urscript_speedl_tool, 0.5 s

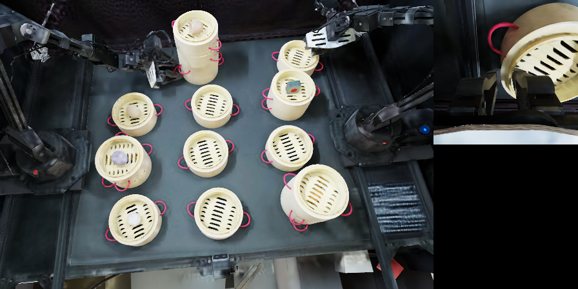R 323 723 619, -9 95 31, -99 -3 -17, 13. L -145 754 575, 83 51 22, -26 1 96, 40. Camera 778, -2 93 37, 100 2 0

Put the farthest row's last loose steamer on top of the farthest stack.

speedl(in_tool([-0.080, 0.147, -0.154, -0.06, 0.01, -0.17]), a=5) # right
rq_move(255) # right
speedl(in_tool([0.000, 0.000, 0.000, 0.00, 0.00, 0.00]), a=5) # left
rq_move(255) # left
